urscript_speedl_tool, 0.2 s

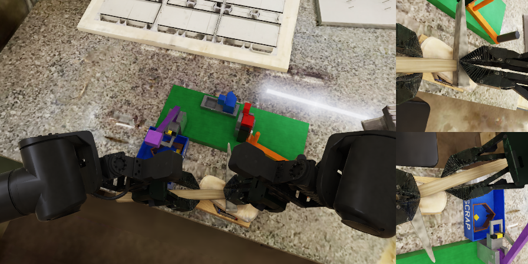R 70 689 180, -49 85 19, 35 -1 94, 0. L -6 720 176, 66 75 0, -1 1 -100, 25. Camera 796, 0 90 43, 100 0 0

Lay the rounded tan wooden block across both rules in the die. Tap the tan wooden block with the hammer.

speedl(in_tool([0.031, -0.006, -0.087, 0.01, -0.01, 0.01]), a=5) # right
rq_move(255) # right
speedl(in_tool([0.006, -0.005, -0.001, 0.00, 0.00, 0.00]), a=5) # left
rq_move(255) # left
